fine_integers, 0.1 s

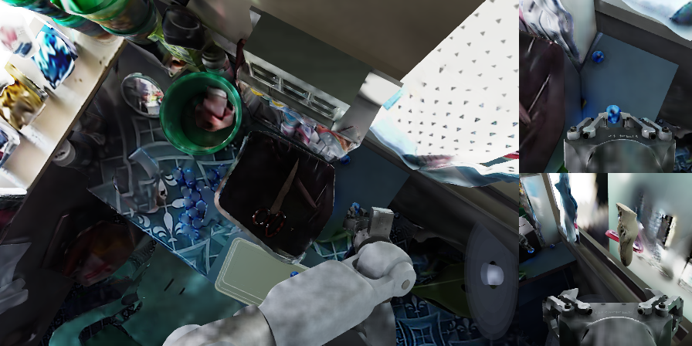R 297 -458 288, 75 33 -57, 38 -92 -3, 102. L 516 34 87, 33 -5 -94, -15 -99 0, 19. Camera 562 232 986, 6 7 -100, 0 -100 -7
29696,-45836,28828,-25682,-4862,-13296,10180,51591,3392,8652,30603,-2252,5204,1926

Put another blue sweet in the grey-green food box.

29696,-45837,28828,-25682,-4862,-13296,10180,48882,4571,8877,30690,-2681,4677,716
